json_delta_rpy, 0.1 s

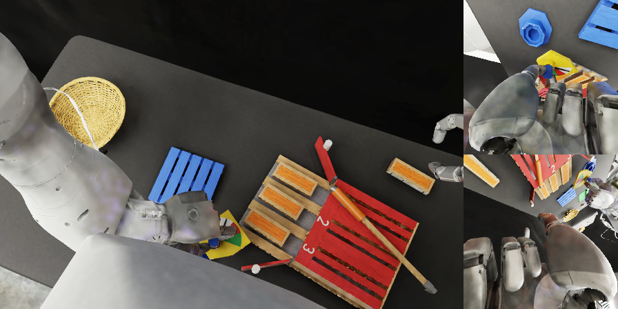R 517 -247 273, 1 35 -94, -100 0 -1, 36, tips -46 -74 196, -44 -119 194, -21 -78 98, -2 -81 93, 17 -87 81. L 288 59 91, -4 -19 -98, 84 -54 7, 17, tips -42 87 192, -42 113 192, -19 78 100, 0 81 94, 19 84 83. Camera 197 -11 842, 34 12 -93, 34 -94 0

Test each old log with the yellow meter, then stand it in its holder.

{"right": {"grip": 0.40}, "left": {"position": {"x": -14.2, "y": 7.6, "z": 1.2}, "rotation": {"roll": -0.6, "pitch": 0.6, "yaw": -2.4}, "grip": 0.00}}
